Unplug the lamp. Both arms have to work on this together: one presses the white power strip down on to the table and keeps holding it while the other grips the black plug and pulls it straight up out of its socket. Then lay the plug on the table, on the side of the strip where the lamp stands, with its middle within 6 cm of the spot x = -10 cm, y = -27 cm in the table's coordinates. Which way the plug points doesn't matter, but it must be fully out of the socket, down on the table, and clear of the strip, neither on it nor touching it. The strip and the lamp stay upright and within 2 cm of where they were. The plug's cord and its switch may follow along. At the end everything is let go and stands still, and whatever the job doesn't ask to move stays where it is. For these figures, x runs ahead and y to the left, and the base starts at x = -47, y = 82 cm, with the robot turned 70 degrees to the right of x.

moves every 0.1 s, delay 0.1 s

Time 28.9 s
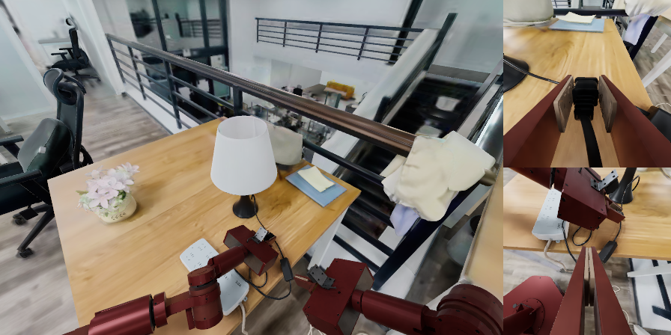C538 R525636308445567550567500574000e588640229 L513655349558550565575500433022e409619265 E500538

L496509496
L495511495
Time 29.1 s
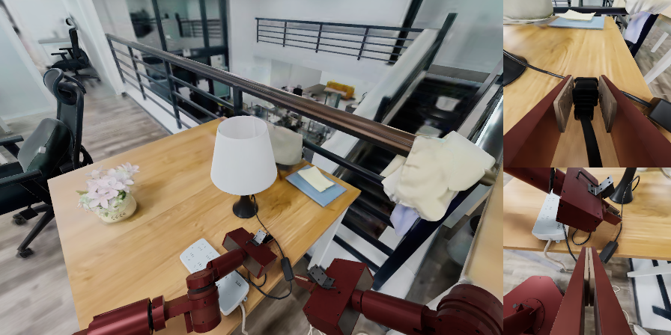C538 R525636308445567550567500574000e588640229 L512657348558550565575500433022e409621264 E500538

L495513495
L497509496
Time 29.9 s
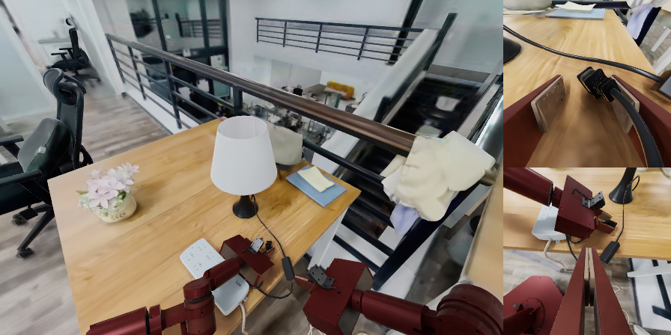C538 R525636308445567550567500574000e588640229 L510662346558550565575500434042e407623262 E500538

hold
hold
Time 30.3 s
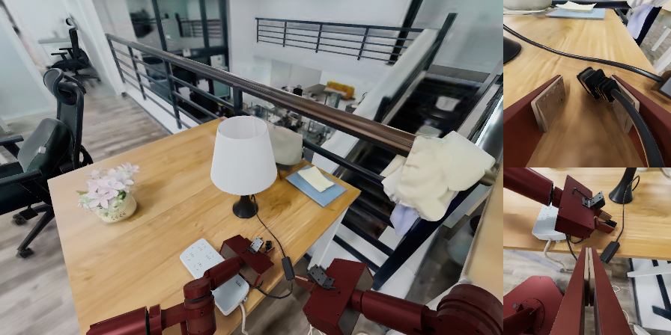C538 R525636308445567550567500574000e588640229 L510662346558550565575500434054e407623262 E500538

L500500500500500500509
L500501500
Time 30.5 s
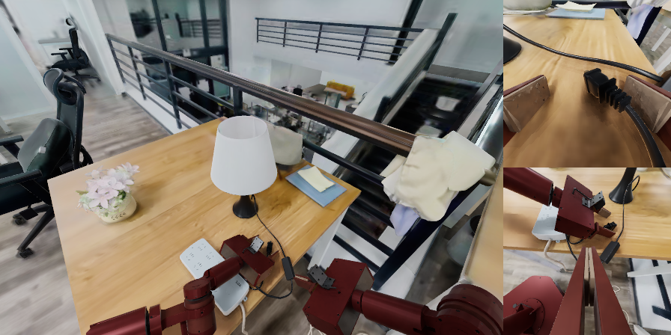C538 R525636308445567550567500574000e588640229 L510662346558550565575500434075e407623262 E500538

hold
hold
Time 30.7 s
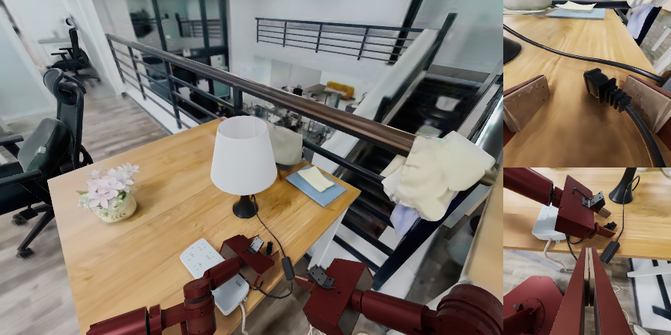C538 R525636308445567550567500574000e588640229 L510662346558550565575500434075e407623262 E500538

L499495499
L497489498
L497487498
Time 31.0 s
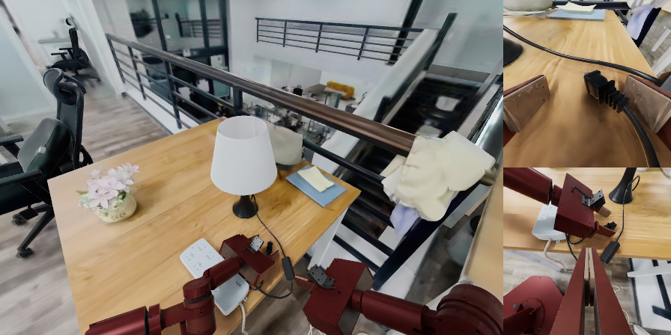C538 R525636308445567550567500574000e588640229 L510660346558550565575500434075e406622262 E500538

L498487499
L499489499
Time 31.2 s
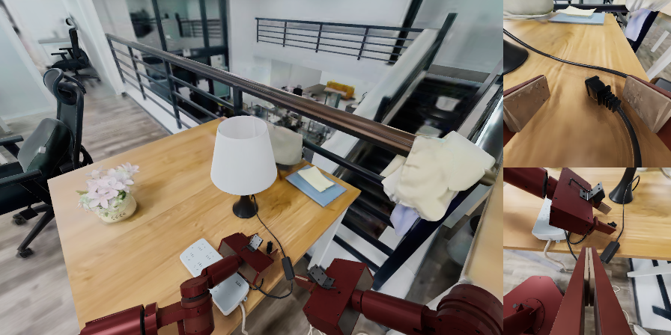C538 R525636308445567550567500574000e588640229 L510657345558550565575500434075e405621263 E500538

L497490498
L495489497
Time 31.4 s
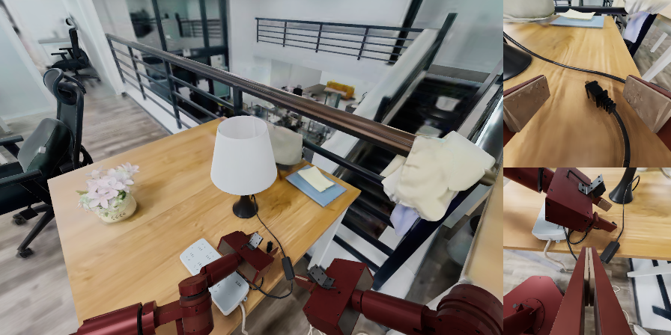C538 R525636308445567550567500574000e588640229 L509655345558550565575500434075e404621264 E500538

L494489497
L494489498
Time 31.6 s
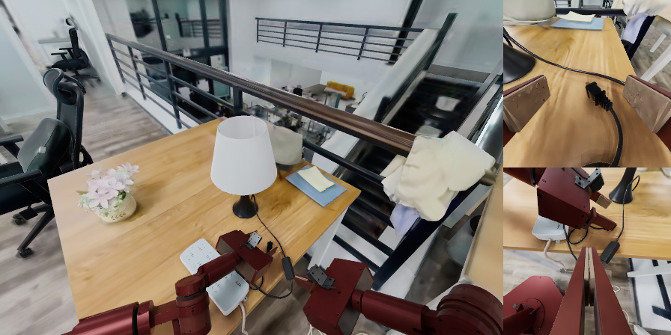C538 R525636308445567550567500574000e588640229 L508653344558550565575500434075e402621264 E500538

L495488498
L495488497
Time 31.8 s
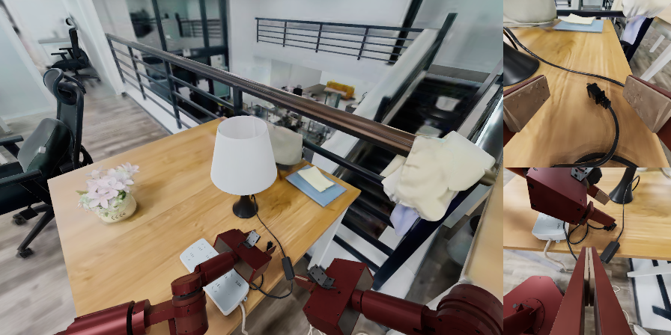C538 R525636308445567550567500574000e588640229 L507650344558550565575500433075e401620265 E500538

L495489497
L496492498
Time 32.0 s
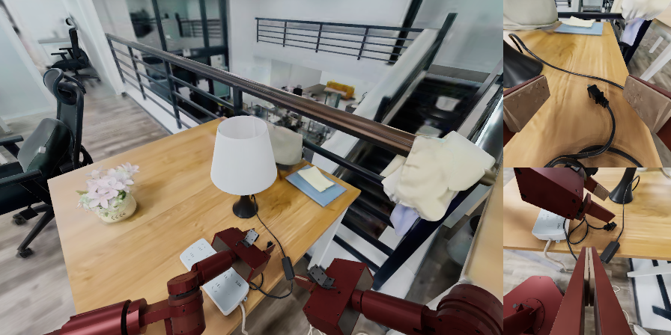C538 R525636308445567550567500574000e588640229 L506648343558550565575500433075e399619266 E500538

L496491498
L495490497
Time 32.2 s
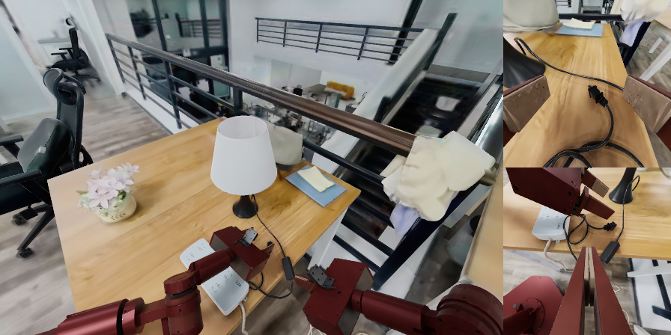C538 R525636308445567550567500574000e588640229 L505646342558550565575500433075e398619266 E500538

L494489497
L494489497
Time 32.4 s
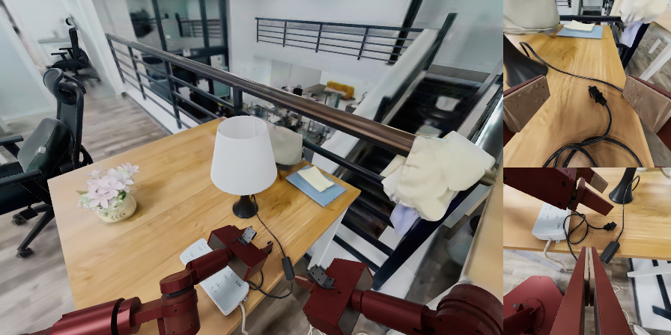C538 R525636308445567550567500574000e588640229 L504643341558550565575500433075e396618267 E500538

L497493498
hold
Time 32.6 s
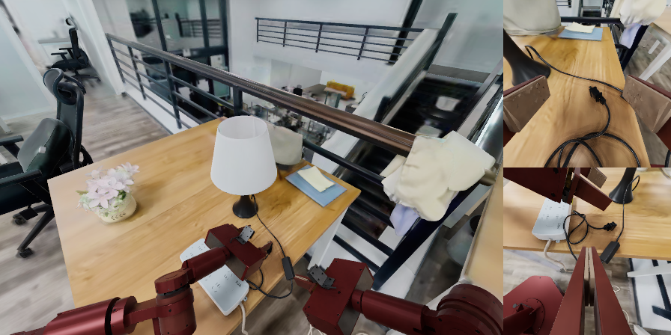C538 R525636308445567550567500574000e588640229 L503641341558550565575500434075e396618267 E500538

hold
hold
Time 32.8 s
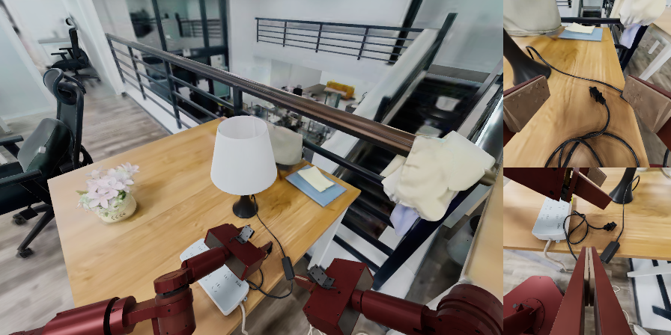C538 R525636308445567550567500574000e588640229 L503641341558550565575500434075e396618267 E500538

hold
hold
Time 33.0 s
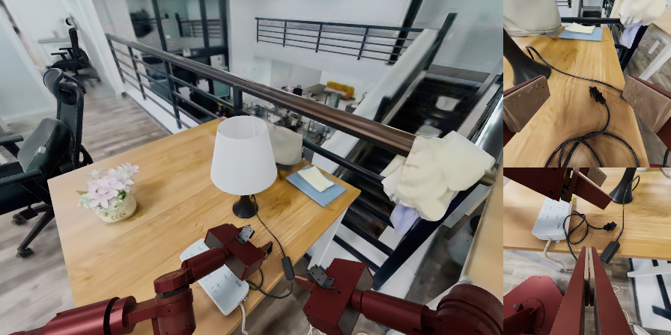C538 R525636308445567550567500574000e588640229 L503641341558550565575500434075e396618267 E500538

hold
hold
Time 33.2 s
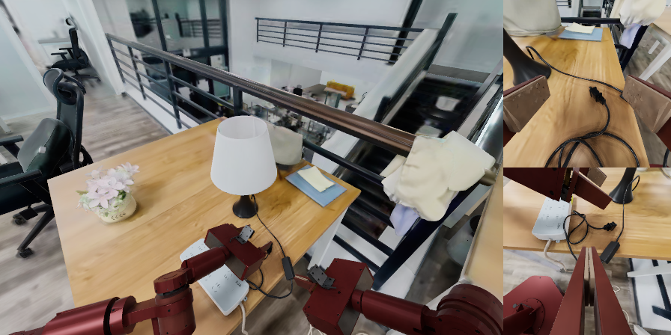C538 R525636308445567550567500574000e588640229 L503641341558550565575500433075e396618267 E500538

hold
hold
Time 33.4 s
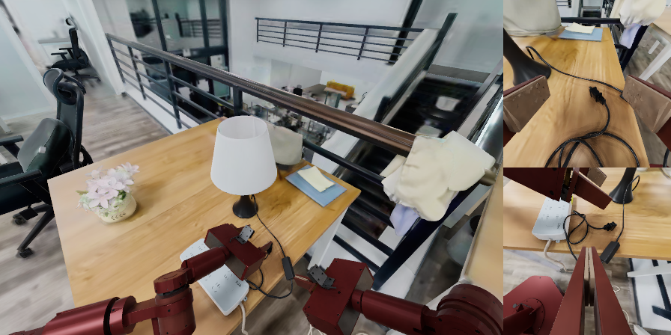C538 R525636308445567550567500574000e588640229 L503641341558550565575500433075e396618267 E500538

hold
hold
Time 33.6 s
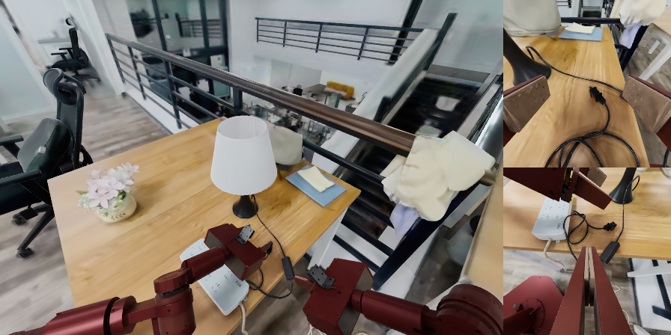C538 R525636308445567550567500574000e588640229 L503641341558550565575500433075e396618267 E500538

hold
hold
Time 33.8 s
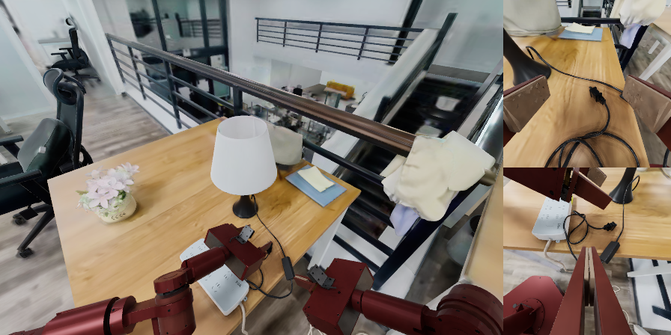C538 R525636308445567550567500574000e588640229 L503641341558550565575500433075e396618267 E500538

done
